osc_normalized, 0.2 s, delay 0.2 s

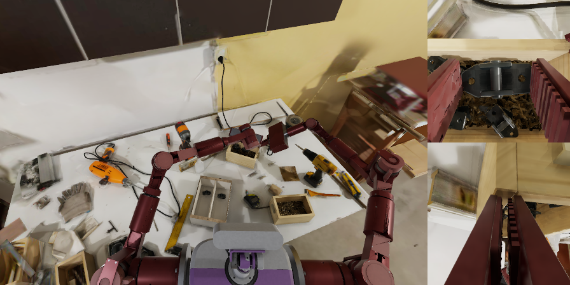R 662 -174 104, 7 74 -67, -100 10 1, 3. L 652 -95 139, 47 -16 -87, -33 -94 0, 39. Camera -104 72 1037, 64 1 -77, 2 -100 0

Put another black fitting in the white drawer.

[0.000, 0.000, 0.000, 0.000, 0.000, 0.000, 0.94, -0.012, 0.007, -0.006, 0.000, 0.000, 0.000, 1.00]
